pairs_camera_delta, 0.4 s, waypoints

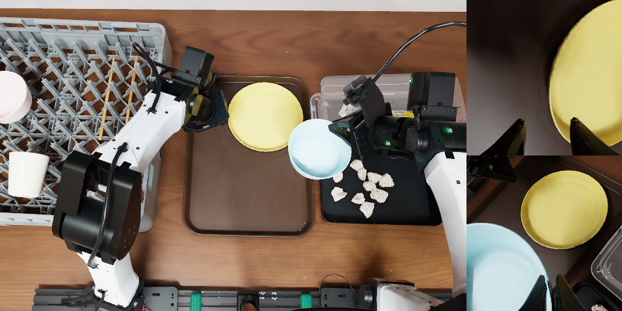R 198 -53 748, -59 -14 79, 72 -54 44, 6. L -34 -88 893, 33 6 94, 91 -30 -30, 30. Camera 896, 0 -33 -94

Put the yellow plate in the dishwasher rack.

R: position x=+0 y=+0 z=+0 grip=-6 | L: position x=+21 y=+5 z=+51 rotation rx=-0.1 ry=-0.3 rz=+0.3 grip=+1
